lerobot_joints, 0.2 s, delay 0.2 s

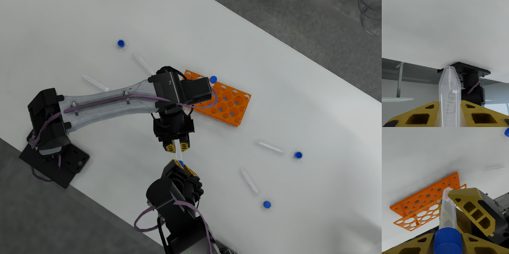R joints 66 70 61 -47 16 -114, 170 -44 200, 48 39 -79, -2 90 44, 20. L joints -40 116 99 -79 43 -78, 207 -13 148, -50 -47 -73, 66 -75 3, 13. Camera 211 -50 971, 8 5 -100, 55 -84 0
{"right_j1.pos": 66.0, "right_j2.pos": 69.8, "right_j3.pos": 61.3, "right_j4.pos": -46.5, "right_j5.pos": 16.0, "right_j6.pos": -113.6, "right_grip.pos": 21, "left_j1.pos": -40.4, "left_j2.pos": 116.3, "left_j3.pos": 99.2, "left_j4.pos": -79.2, "left_j5.pos": 42.8, "left_j6.pos": -78.5, "left_grip.pos": 14}

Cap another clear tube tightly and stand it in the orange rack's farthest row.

{"right_j1.pos": 65.1, "right_j2.pos": 71.2, "right_j3.pos": 60.4, "right_j4.pos": -44.1, "right_j5.pos": 15.1, "right_j6.pos": -98.8, "right_grip.pos": 8, "left_j1.pos": -40.2, "left_j2.pos": 116.6, "left_j3.pos": 99.5, "left_j4.pos": -79.8, "left_j5.pos": 44.6, "left_j6.pos": -78.4, "left_grip.pos": 0}
